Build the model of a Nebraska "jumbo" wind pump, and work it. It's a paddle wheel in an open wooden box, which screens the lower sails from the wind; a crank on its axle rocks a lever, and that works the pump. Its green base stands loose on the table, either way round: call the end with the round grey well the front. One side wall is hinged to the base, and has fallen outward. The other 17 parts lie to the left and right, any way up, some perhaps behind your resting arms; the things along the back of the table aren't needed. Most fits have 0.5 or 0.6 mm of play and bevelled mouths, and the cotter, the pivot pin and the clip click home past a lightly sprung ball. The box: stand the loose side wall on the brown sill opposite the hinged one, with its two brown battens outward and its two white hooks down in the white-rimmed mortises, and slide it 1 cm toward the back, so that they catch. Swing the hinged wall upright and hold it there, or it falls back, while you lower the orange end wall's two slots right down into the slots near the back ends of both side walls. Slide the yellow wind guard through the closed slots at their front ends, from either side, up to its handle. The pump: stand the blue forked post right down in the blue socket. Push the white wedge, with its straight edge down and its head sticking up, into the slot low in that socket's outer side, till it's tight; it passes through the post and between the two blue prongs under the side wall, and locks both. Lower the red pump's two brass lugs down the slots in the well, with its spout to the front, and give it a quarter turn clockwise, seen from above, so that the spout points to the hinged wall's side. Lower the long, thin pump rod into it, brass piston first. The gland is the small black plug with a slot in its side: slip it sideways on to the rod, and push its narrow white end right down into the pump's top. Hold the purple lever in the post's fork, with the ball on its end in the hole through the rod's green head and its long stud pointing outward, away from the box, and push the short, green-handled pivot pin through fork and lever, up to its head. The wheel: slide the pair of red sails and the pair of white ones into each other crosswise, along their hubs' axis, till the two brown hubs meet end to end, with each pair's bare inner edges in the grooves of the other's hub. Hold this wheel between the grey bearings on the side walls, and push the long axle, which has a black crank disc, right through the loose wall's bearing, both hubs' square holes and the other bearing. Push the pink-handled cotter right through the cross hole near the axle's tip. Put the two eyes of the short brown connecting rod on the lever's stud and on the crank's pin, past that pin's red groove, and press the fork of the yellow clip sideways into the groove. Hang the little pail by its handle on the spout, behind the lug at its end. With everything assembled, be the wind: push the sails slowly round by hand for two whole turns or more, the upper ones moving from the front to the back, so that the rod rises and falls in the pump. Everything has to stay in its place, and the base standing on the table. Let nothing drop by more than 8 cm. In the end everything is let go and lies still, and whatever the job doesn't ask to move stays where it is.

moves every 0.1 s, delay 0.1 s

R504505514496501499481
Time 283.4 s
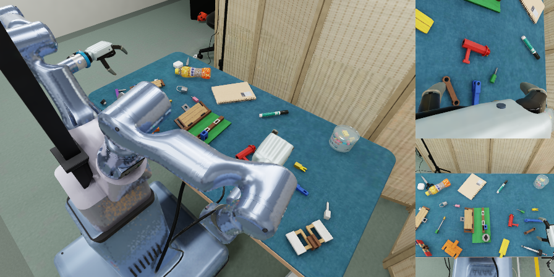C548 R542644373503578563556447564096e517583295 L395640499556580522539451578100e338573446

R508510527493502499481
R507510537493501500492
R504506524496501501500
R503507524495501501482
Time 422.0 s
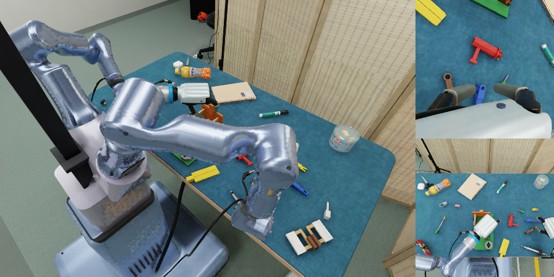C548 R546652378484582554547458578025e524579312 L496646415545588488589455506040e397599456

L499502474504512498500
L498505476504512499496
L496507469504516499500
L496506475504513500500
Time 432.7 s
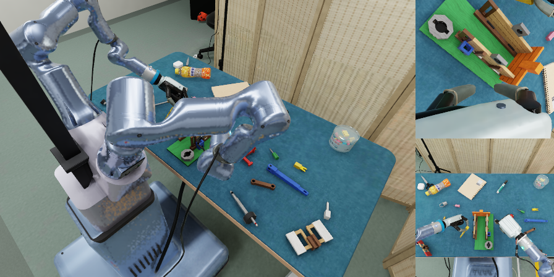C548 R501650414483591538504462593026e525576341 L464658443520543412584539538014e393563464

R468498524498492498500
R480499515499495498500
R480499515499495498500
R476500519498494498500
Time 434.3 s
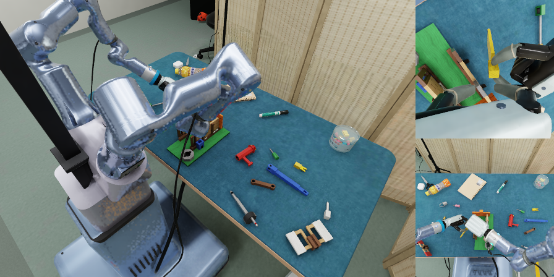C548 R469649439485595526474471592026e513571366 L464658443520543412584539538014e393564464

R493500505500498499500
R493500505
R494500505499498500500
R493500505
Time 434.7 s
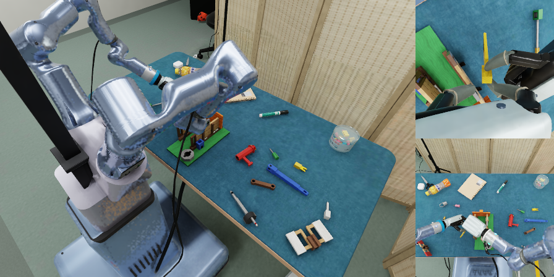C548 R467649441485596525472471592026e512571368 L464658443520543412584539538014e393564464

R496500503
hold
hold
hold
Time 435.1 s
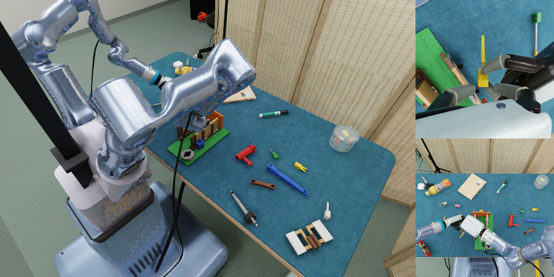C548 R466648442485596525471472591026e511571369 L464658443520543412584539538014e393564464

R499506501
R498511502500499499500
R498512501
R498511501
R498509501
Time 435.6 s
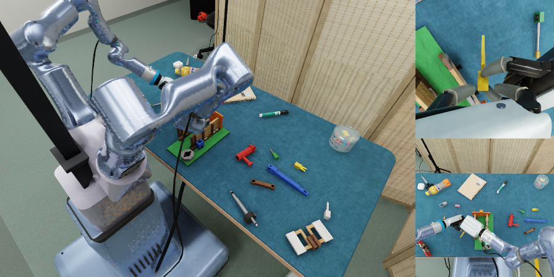C548 R465652443486596525470472591026e510574370 L464658443520543412584539538014e393564464

R498508500
R499508500499500500500
R499508500
R499507500
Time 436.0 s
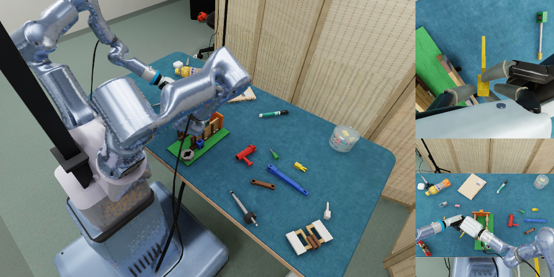C548 R465655443486596525470472591026e509576370 L464658443520543412584539538014e393564464

R500504500499500500472
R501502500500501500472
R500500500500500500489
R500500500500500500489
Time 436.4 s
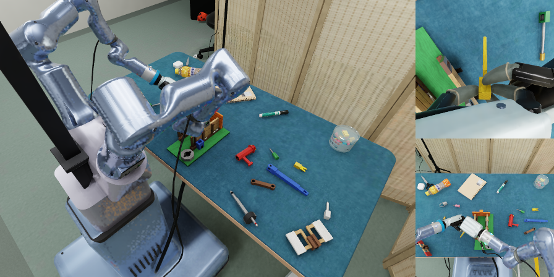C548 R465656443487596524470473591015e509577371 L464659443520543412584539538014e393564464

R500500500500500500489
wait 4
L500500500500500500519
L500500500500500500519
L500500500500500500514
L500500500500500500505
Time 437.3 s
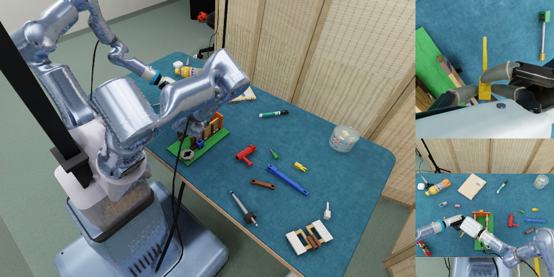C548 R465656443487596524470473591015e509577371 L464658443521543412584539538023e393564464

hold
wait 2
L498497506
L497495511
L497495515
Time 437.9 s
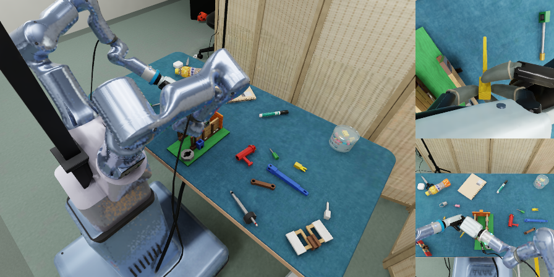C548 R465656443487596524470473591015e509577371 L464657446521542412584539538024e393563464

L499496509
L499497507
L498497507
L498497508
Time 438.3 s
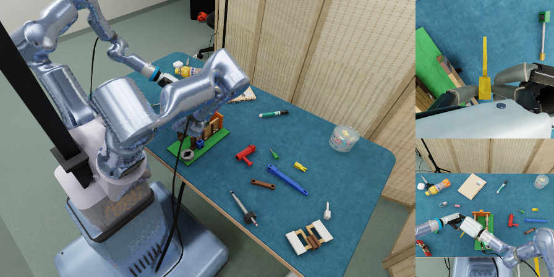C548 R465656443487596524470473591015e509577371 L463656448521542412584539538024e393562464

L499496508
L499496508
L499497508
L500498505
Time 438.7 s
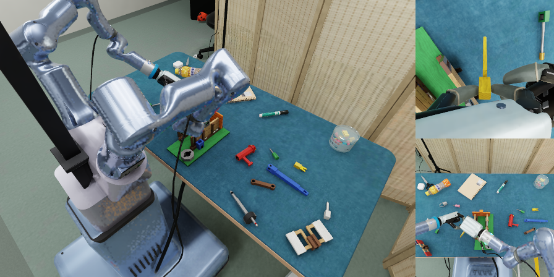C548 R465656443487596525470472591015e509577371 L462655451521542412584539538024e393561463

L500499502
hold
hold
L496499505504500499500
L493498509508500499500
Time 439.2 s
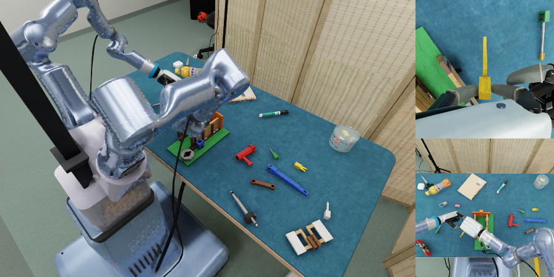C548 R465656443487596524470473591015e509577371 L461655451520546413585536539024e391560463

L490496514511498498500
L488496516513499498500
L485495519515498497500
L483495521517498497500
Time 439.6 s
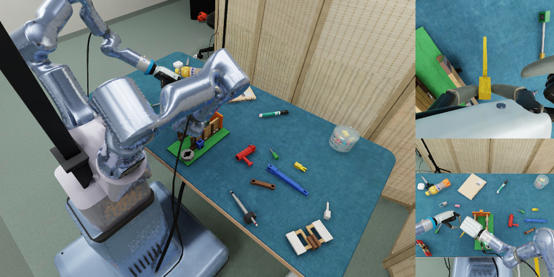C548 R465656443487596524470473591015e509577371 L456654457521563425586524545024e385557463

L482494522517497497500
L482494522518498496500
L483493522518498496500
L482494521518498496500
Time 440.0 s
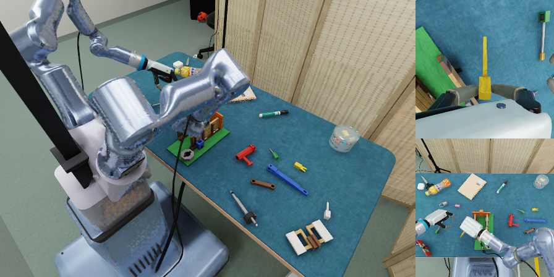C548 R465656443487596524470473591015e509577371 L449652466525580446587506549024e377555463

L482494521518498496500
L481495521518498496500
L483495520516498496500
L486496516513498497500
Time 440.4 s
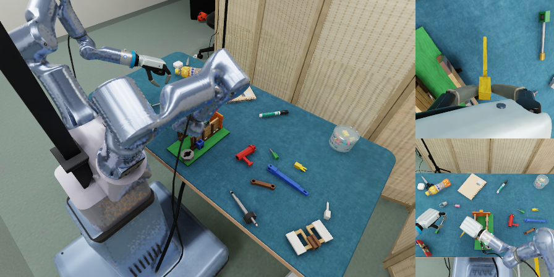C548 R465656443487596524470473591015e509577371 L443650473530589466586490549024e371556462

L488498512511499498500
L493499506506499498500
L494500505505500499500
L494500506506500499500
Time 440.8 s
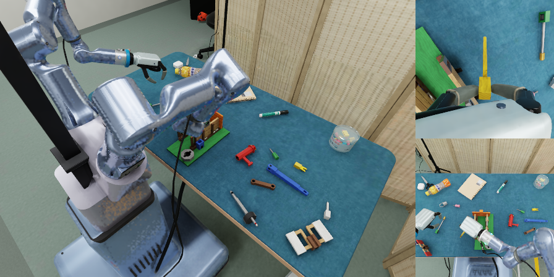C548 R465656443487596524470473591015e509577371 L440649477532592478586481548024e367558462

L494499507506500499500
L494500506505500499500
L494500506505500499500
L494500506505499499500
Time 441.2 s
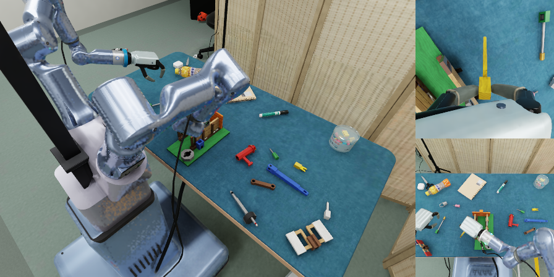C548 R465656443487596524470473591015e509577371 L438648479534593486586476546024e366560462

L495500505505499500500
L497500502
hold
hold
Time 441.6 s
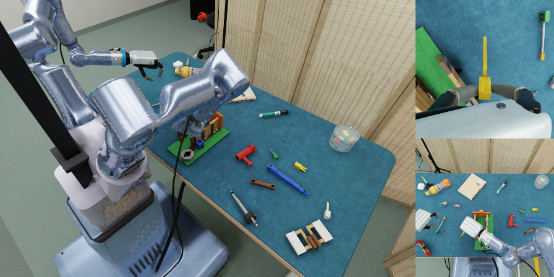C548 R465656443487596524470473591015e509578370 L437648480533594489585475546024e365560461

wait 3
Re508507489
Re515514479
Re517519473
Re516522471
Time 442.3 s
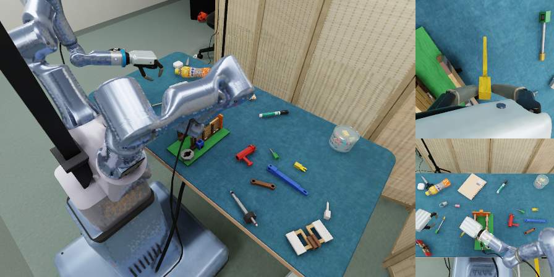C548 R465657443487596524470473591015e512581365 L437648480533594489585475546024e365560461

hold
R501498501
R502498501
R502499501
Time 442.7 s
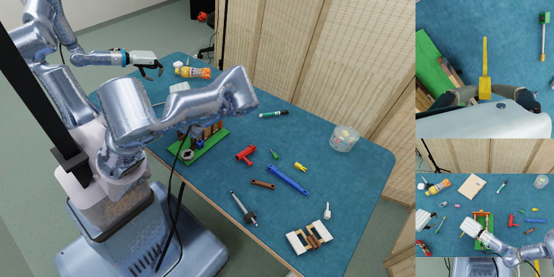C548 R464657443486596524470473591015e514584362 L437648480533594489585475546024e365560461

hold
hold
hold
hold
